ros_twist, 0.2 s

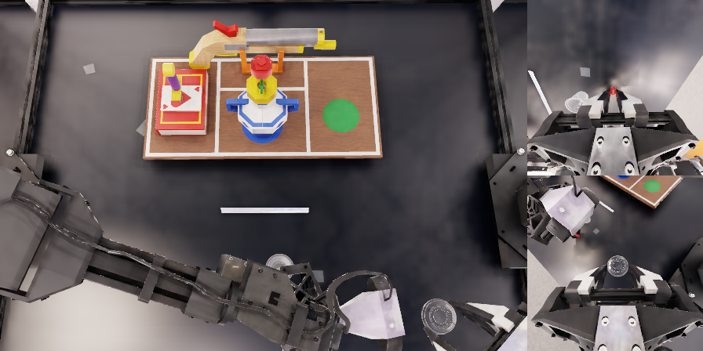R -166 -246 83, 52 49 -70, 67 -74 -1, 46. L -165 -48 14, 0 3 -100, -99 -13 0, 10. Camera -131 -2 693, 27 1 -96, 0 -100 -1

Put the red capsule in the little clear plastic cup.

right_twist: {linear: {x: 0.000, y: 0.000, z: 0.000}, angular: {x: 0.00, y: 0.00, z: 0.00}}
right_gripper: {position: 0.042}
left_twist: {linear: {x: 0.060, y: 0.022, z: 0.129}, angular: {x: 0.05, y: -0.02, z: -0.13}}
left_gripper: {position: 0.008}
